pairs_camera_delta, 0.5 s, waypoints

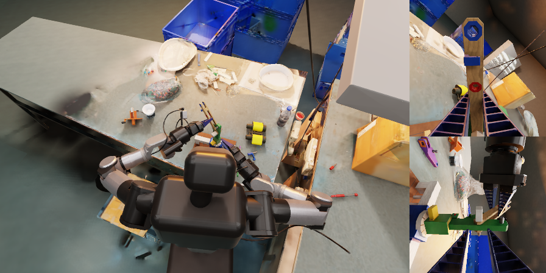R 92 28 1161, -67 -64 38, -3 -49 -87, 31. L 30 -94 1170, 78 -54 33, 41 3 -91, 20. Camera 1221, 1 -49 -87

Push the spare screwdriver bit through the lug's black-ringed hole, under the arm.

R: position x=+64 y=+50 z=-14 rotation rx=+0.9 ry=+13.4 rz=-31.8 grip=+1 | L: grip=-20
